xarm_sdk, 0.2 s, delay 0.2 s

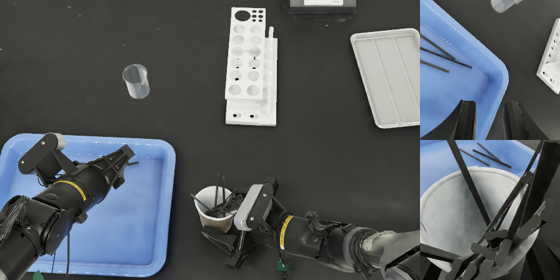R 311 22 44, 37 83 -41, 91 -41 -2, 54. L 344 194 144, 68 -17 -71, 38 -75 54, 20. Camera 5 -3 862, 48 5 -87, 4 -100 -4
right.set_servo_cartesian([311.4, 22.4, 44.0, -177.6, -66.1, 63.3])
right.set_gripper_position(477)
left.set_servo_cartesian([344.3, 194.0, 143.6, 143.0, -26.6, 45.6])
left.set_gripper_position(172)

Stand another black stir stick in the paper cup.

right.set_servo_cartesian([311.4, 22.3, 43.9, -177.6, -66.0, 63.3])
right.set_gripper_position(470)
left.set_servo_cartesian([352.4, 233.9, 123.0, 151.2, -14.8, 59.0])
left.set_gripper_position(179)
